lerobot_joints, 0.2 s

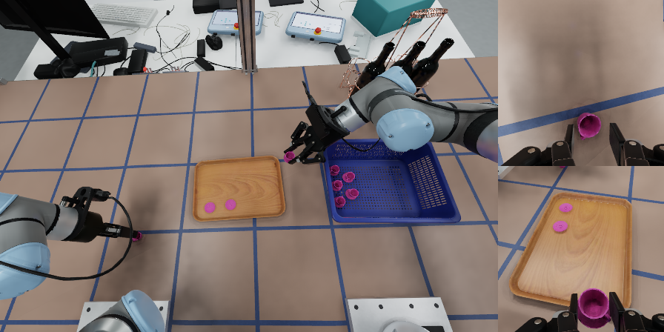R joints 83 -72 108 -109 -50 -119, 510 -120 122, -18 67 -72, 97 26 0, 35. L joints -50 -78 -146 -58 78 49, 303 385 49, -4 -29 -96, -13 -95 29, 39. Camera 225 -13 697, 41 3 -91, -2 -100 -5
{"right_j1.pos": 83.4, "right_j2.pos": -71.9, "right_j3.pos": 108.3, "right_j4.pos": -108.9, "right_j5.pos": -49.9, "right_j6.pos": -119.1, "right_grip.pos": 39, "left_j1.pos": -49.6, "left_j2.pos": -78.2, "left_j3.pos": -145.5, "left_j4.pos": -58.1, "left_j5.pos": 77.9, "left_j6.pos": 48.8, "left_grip.pos": 44}

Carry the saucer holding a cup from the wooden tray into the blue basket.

{"right_j1.pos": 73.2, "right_j2.pos": -81.2, "right_j3.pos": 110.1, "right_j4.pos": -92.6, "right_j5.pos": -53.6, "right_j6.pos": -132.2, "right_grip.pos": 28, "left_j1.pos": -49.6, "left_j2.pos": -78.2, "left_j3.pos": -145.5, "left_j4.pos": -58.1, "left_j5.pos": 77.8, "left_j6.pos": 48.8, "left_grip.pos": 44}
